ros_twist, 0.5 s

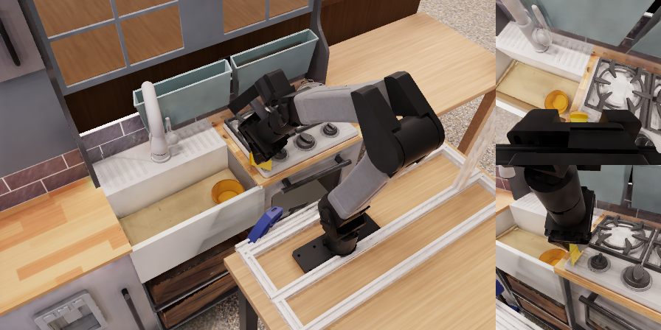R 268 24 25, 53 20 -83, 34 -94 -1, 21. Camera -318 420 812, 56 -34 -75, -52 -85 0

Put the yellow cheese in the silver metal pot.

twist: {linear: {x: 0.014, y: -0.028, z: 0.150}, angular: {x: 0.00, y: 0.00, z: -0.05}}
gripper: {position: 0.015}
